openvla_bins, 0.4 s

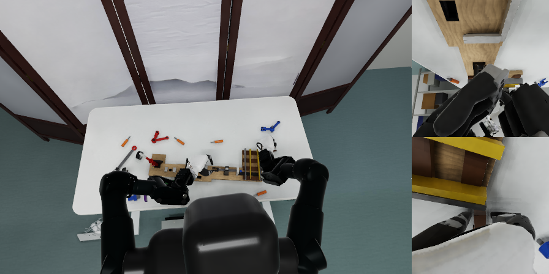R 306 72 1248, 25 41 88, -18 -87 46, 26, tips -18 140 185, -14 181 189, -25 143 149, -46 148 144, -68 151 138. L 30 142 1130, 77 31 56, 4 -90 44, 25, tips 44 119 189, 45 184 194, 49 130 149, 69 135 140, 89 138 130. Camera 1143, 0 -47 -88

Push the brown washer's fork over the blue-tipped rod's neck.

128 126 123 128 128 128 0 128 129 127 128 125 128 128 128 128 128 128 128 128 128 128 128 128 128 128 128 128 82 128 128 128 128 128 128 128 128 128 128 128 128 128 128 128
